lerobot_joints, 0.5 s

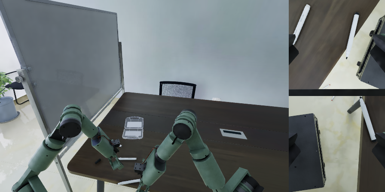R joints 144 -104 -104 -96 35 122 -20, 417 27 137, 6 40 -91, 99 -14 1, 75. L joints 41 94 -64 -106 -39 115 -2, 533 119 137, 16 -38 -91, -92 -39 0, 75. Torso joints 552. Base. Head 0 28. Camera 97 3 703, 89 0 -46, 0 -100 0
{"right_j1.pos": 144.1, "right_j2.pos": -103.8, "right_j3.pos": -104.4, "right_j4.pos": -96.3, "right_j5.pos": 35.1, "right_j6.pos": 121.5, "right_j7.pos": -20.5, "right_grip.pos": 100, "left_j1.pos": 41.1, "left_j2.pos": 94.4, "left_j3.pos": -64.4, "left_j4.pos": -106.2, "left_j5.pos": -39.2, "left_j6.pos": 114.8, "left_j7.pos": -1.6, "left_grip.pos": 100, "t1.pos": 551.7, "forward.pos": 0.0, "left.pos": 0.0, "turn_left.pos": 0.0, "pan.pos": 0.0, "tilt.pos": 28.2}

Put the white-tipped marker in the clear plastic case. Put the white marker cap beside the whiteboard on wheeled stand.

{"right_j1.pos": 144.1, "right_j2.pos": -103.8, "right_j3.pos": -104.4, "right_j4.pos": -96.4, "right_j5.pos": 35.1, "right_j6.pos": 121.5, "right_j7.pos": -20.5, "right_grip.pos": 100, "left_j1.pos": 41.0, "left_j2.pos": 94.4, "left_j3.pos": -64.4, "left_j4.pos": -106.2, "left_j5.pos": -39.2, "left_j6.pos": 114.8, "left_j7.pos": -1.7, "left_grip.pos": 100, "t1.pos": 551.7, "forward.pos": 24.9, "left.pos": -3.6, "turn_left.pos": 0.8, "pan.pos": 0.0, "tilt.pos": 28.2}
